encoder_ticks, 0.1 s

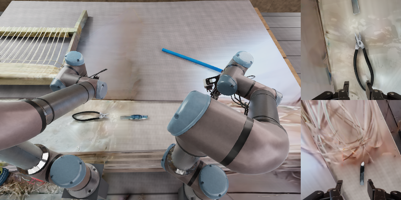R joints 59 -93 122 -117 -82 -96, 440 -344 242, 5 13 -99, -91 41 0, 47. L joints 78 -91 129 -127 -83 -96, 425 360 189, 1 13 -99, -99 10 0, 33. Camera -140 -29 1063, 55 2 -84, 6 -100 2
2722,986,3439,711,1110,954,47,2934,1015,3513,602,1107,959,33

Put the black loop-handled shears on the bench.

2722,986,3439,711,1110,954,48,2934,988,3493,650,1107,959,32
